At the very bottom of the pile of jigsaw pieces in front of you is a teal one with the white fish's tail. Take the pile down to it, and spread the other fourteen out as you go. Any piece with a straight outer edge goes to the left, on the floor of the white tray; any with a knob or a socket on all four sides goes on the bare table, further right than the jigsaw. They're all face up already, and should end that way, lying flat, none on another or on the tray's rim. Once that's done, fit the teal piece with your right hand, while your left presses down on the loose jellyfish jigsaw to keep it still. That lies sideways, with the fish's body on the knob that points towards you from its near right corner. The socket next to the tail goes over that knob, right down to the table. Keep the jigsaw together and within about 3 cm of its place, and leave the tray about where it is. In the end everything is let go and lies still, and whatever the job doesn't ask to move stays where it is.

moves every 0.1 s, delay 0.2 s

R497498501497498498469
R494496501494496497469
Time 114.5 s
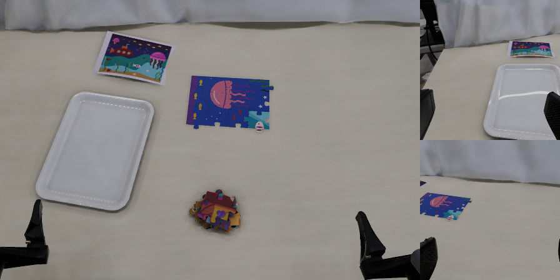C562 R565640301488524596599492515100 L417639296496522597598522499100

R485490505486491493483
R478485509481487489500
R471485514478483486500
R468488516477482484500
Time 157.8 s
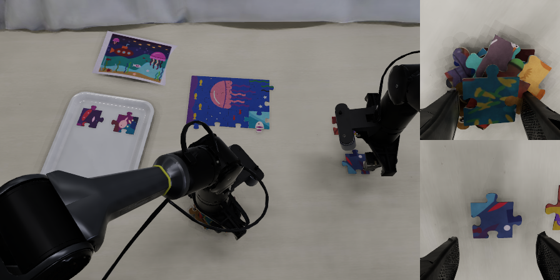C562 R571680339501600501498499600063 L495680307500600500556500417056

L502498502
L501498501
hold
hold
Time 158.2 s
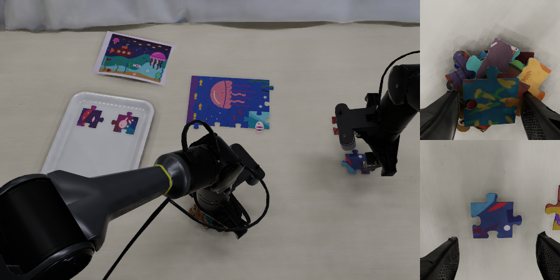C562 R571680339501600501498499600063 L495680307500600500556500417056

hold
hold
hold
hold
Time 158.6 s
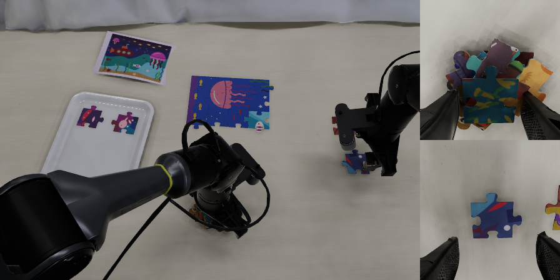C562 R571680339501600501498499600063 L495680307500600500556500417056

L500500500500500500481
L500500500500500500481
L500500500500500500491
L500500500500500500494
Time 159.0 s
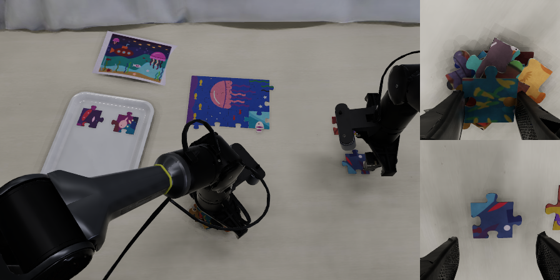C562 R571680339501600501498499600063 L495680307500600500556500417045

L500500500500500500494
L500500500500500500494
L500500500500500500504
hold
L500492500
L500484500
L500485500
L501489500
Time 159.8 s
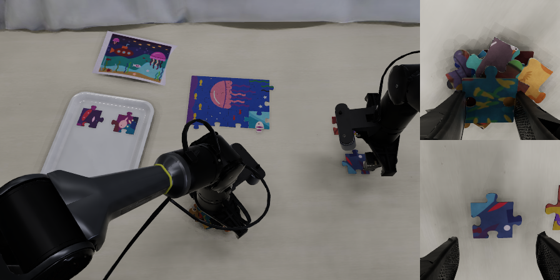C562 R571680339501600501498499600063 L495679307499600499556500417044

L501493501
L501495501
L501495501
L502495501
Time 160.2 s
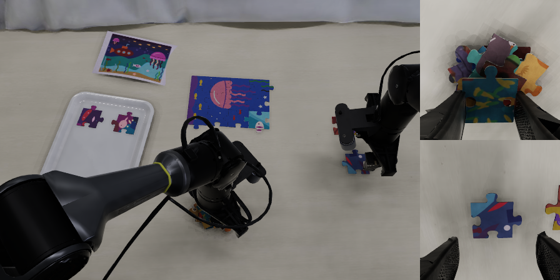C562 R571680339501600501498499600063 L495677307499600499556500417044

L501496501
L501497501
hold
hold
hold
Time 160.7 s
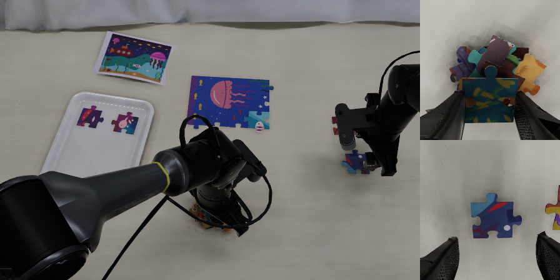C562 R571680339501600501498499600063 L495676307500600499556500417044

hold
L490499506500497499500
L481498511500494498500
L455499524500486498500
L435502533499481498500
L423504539499477497500
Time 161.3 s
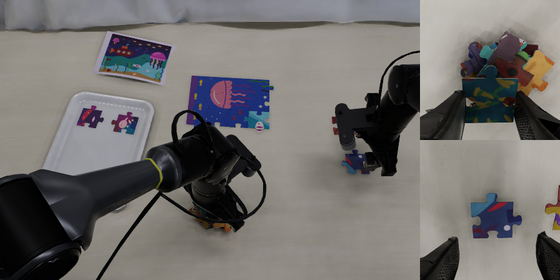C562 R571680339501600501498499600063 L491675310500600500559500420044

L421504540499476496500
L422504539500477496500
L422504539500477496500
L422505538500477496500
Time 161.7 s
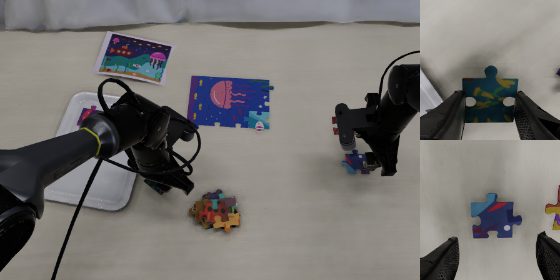C562 R571680339501600501498499600063 L463674325503600499581498441044

L422505537500477496500
L430508535500479497500
L437510532500481497500
L456516524500487497500
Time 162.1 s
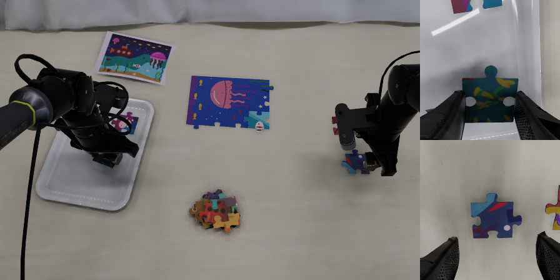C562 R571680339501600501498499600063 L440674336505600501592496462044

L471521517500491498500
L487524508500496498500
L498524504
L502519502
